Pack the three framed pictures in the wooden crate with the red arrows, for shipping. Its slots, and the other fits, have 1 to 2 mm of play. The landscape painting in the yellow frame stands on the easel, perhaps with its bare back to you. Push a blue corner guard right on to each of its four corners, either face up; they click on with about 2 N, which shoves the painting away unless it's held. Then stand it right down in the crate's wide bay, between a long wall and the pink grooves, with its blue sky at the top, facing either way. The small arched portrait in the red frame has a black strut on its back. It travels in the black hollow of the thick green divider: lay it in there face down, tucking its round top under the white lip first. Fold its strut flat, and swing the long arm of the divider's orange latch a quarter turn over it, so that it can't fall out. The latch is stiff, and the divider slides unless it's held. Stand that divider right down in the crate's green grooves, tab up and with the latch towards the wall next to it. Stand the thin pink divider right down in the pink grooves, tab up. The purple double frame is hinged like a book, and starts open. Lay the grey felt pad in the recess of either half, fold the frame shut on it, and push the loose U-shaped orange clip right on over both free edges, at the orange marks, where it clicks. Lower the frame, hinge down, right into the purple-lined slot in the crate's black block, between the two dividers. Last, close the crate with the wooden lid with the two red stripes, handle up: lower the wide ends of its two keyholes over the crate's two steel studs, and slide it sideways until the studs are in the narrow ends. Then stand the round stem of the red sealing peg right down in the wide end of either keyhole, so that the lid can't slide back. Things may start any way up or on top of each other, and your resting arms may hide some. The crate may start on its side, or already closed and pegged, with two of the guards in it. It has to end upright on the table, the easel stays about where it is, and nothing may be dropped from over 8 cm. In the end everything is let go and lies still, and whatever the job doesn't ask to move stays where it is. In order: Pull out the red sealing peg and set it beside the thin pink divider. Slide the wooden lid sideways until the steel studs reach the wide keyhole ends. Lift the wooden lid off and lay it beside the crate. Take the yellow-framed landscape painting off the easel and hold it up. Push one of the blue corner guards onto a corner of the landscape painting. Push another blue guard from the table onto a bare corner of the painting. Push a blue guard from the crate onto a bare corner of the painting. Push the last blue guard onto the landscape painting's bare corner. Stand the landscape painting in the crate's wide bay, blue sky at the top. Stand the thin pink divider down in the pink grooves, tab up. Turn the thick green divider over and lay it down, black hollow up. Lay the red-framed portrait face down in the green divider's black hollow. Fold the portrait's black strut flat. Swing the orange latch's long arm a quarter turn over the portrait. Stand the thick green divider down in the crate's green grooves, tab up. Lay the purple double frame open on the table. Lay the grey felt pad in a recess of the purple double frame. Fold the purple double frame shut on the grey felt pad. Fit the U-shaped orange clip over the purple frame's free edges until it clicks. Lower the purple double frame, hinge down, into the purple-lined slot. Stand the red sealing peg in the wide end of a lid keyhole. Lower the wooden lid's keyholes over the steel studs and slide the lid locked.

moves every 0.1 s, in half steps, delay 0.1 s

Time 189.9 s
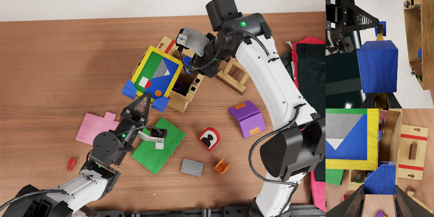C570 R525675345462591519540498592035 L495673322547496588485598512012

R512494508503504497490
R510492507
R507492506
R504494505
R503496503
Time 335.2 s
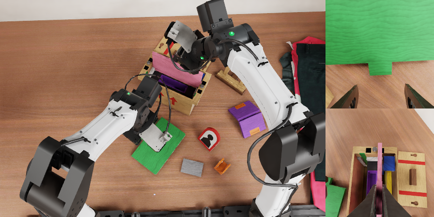C570 R513675352445579528544500590006 L487714308503600506439506421056

R503502497
R503502497
R503502497
R503502497
R503502497
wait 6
R502512499
R501524502
R503534501
R501536502
R503540501
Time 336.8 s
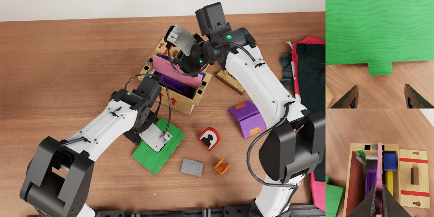C570 R513680351445579527544500590006 L487714308503600506439506421056

R503544501
R501546502
R501540502
R501526502
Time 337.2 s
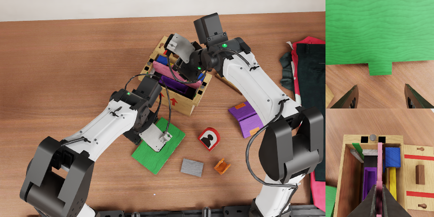C570 R513689351446580527545500589007 L487714308503600506439506421056

R501524502
R500524504
R500524504
R500516504
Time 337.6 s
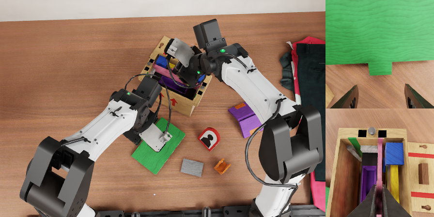C570 R513693351446579527545500589007 L487714308503600506439506421056

R500518504
R500520504
R500518504
R500518504
